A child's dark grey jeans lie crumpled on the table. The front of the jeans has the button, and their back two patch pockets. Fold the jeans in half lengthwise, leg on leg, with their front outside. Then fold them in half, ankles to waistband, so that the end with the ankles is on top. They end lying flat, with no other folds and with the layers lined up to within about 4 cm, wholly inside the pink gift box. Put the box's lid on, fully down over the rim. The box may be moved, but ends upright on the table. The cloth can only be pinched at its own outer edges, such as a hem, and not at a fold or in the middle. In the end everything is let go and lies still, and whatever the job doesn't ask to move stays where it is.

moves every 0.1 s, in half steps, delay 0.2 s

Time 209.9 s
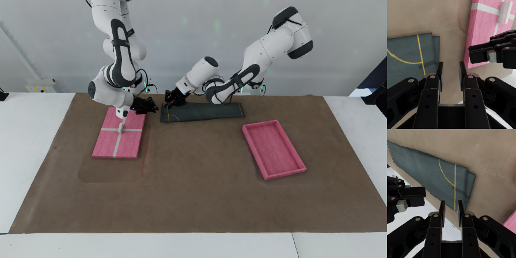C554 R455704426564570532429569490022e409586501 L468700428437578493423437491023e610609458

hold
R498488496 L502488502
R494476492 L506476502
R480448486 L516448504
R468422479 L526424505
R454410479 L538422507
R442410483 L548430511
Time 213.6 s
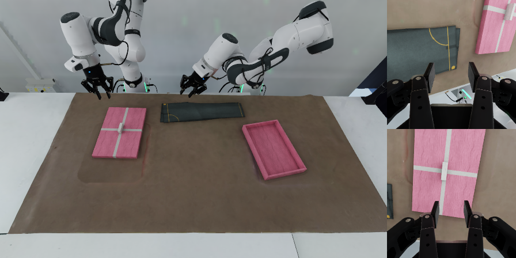C554 R398673415508598482401506488041e424595542 L493680432447585495416447491049e639607467

R476500506504502512500
R476500506504502512500
R482498504502502508500
R488496502
R494496500
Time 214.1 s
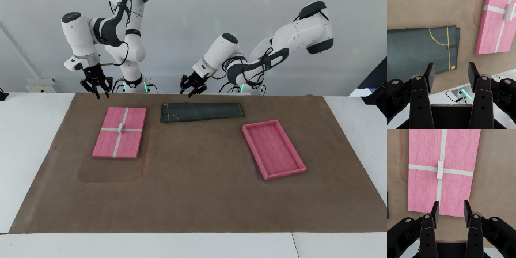C554 R396673416504598482401502489041e425595542 L493680432447585495416447491049e639607467

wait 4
L502498496e500498504
L510494490e506496510
L524488482496498498500e514492518
L543480471494498498500e525488533
L561474461490498496500e535484549
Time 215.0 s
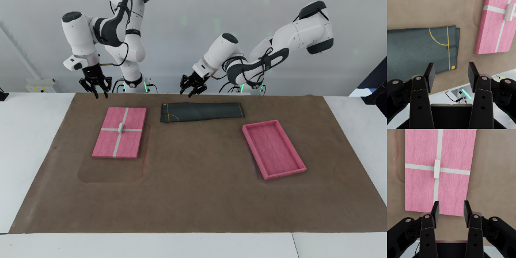C554 R395673416502598482401500489041e425595543 L493680432447585495416447491049e639607467

L579470456490500494500e543478563
L595472456488502492500e546474577
L607476458488502490500e546472591
L617480460486502488500e544468605
L625486462486502486500e536464615
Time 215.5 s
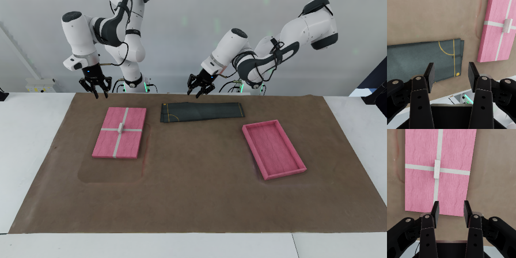C554 R395673416502598482401500489041e425595543 L504673424449585488415448491049e646605476

L631494467484502482500e523462626
L637504471486500478500e509460634
L638514477489500474500e493458638
L640524483491500472500e477458640
L640534489493502470500e463458637
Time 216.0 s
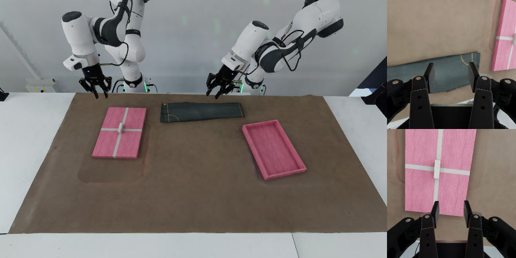C554 R395673416502598482401500489041e425595543 L527667417456588480411455494049e654602495

L638544495497502470500e447460633
L636552503501502468500e434464625
L634560509505502468500e422466614
L630568515509500470500e412470602
L624574520513500472500e404472590
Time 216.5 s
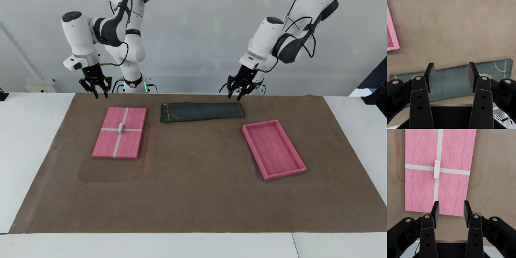C554 R395673416502598482401500489041e425595543 L554669415472593476405470495049e650596520

L620578524515500474500e398474576
L613582528518500476500e395478560
L605582532520500480500e395480546
L595580536522500482500e397482532
L587578536522500486500e404484520
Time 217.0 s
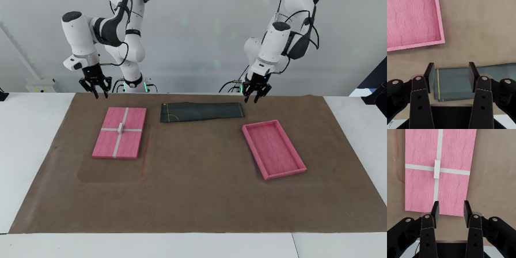C554 R395673416502598482401500489041e425595543 L577678420490598481401488491049e636593538

L577574538522500490500e412486510
L567570535522500494500e420488500
L555564533520500496500e430488495
L543556529518500498500e442490489
L532546523514502500500e454492487
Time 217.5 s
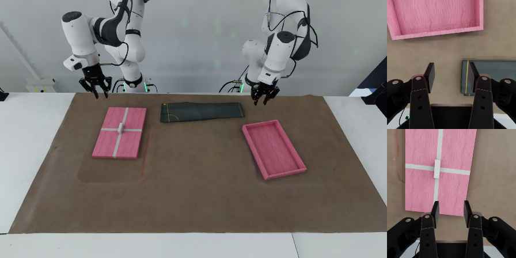C554 R395673416502598482401500489041e425595543 L593689426500600492401499489049e621591544

L520538516512502502500e466492485
L510530510508502504500e478492484
L504524506508502506500
L500522504506502506500
L498520502506502506500
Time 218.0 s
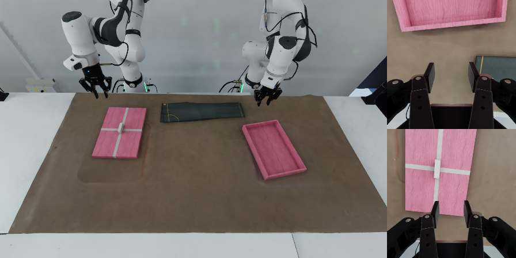C554 R395673416502598482401500489041e425595542 L599693430503600498401503488049e614591545

L498520502506502506500
L498520502506502506500
L500520500504502506500
L500514498
L500508496
L498502496
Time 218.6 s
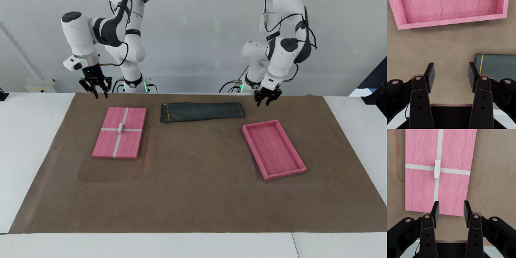C554 R395673416502598482401500489041e425595542 L598694430501600500401501488049e614590544

L498500496
hold
hold
hold
hold
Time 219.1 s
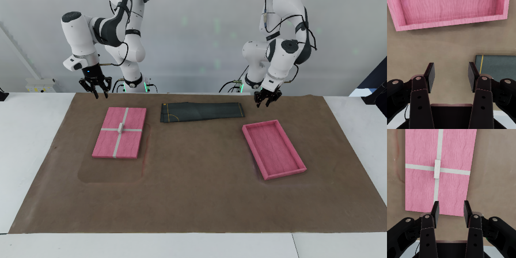C554 R395673416502598482401500489041e425595542 L598696430500600500401500489049e613590542

hold
L478510520
L457524535
L437536549
L449526543
L447528547498498498505
